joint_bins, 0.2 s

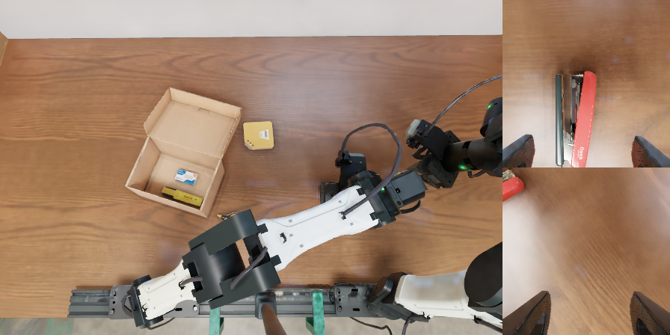R joints -27 96 71 -65 -22 -82, 289 -331 135, 18 33 -93, 81 -58 -5, 49. L joints -69 130 109 -58 -17 -63, 231 -172 86, 35 -4 -94, -5 -100 2, 62. Camera 65 33 785, 32 0 -95, 0 -100 0

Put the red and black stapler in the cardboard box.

129 128 128 128 128 128 139 128 127 126 128 128 128 174
